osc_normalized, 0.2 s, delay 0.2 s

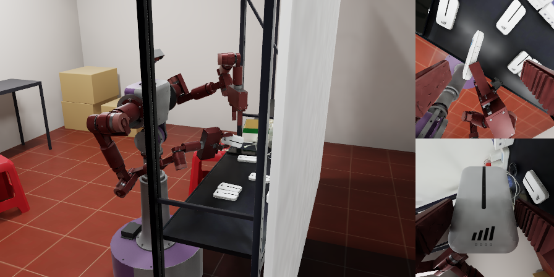R 450 -22 176, 59 81 -6, -29 14 -95, 63. L 494 -29 288, 1 1 -100, 57 -82 -1, 73. Camera 938 -1681 816, -32 88 -34, 94 34 0

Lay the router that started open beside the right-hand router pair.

[0.061, -0.151, -0.068, -0.366, -0.092, 0.019, 0.54, 0.000, 0.000, 0.000, 0.000, 0.000, 0.000, -0.58]
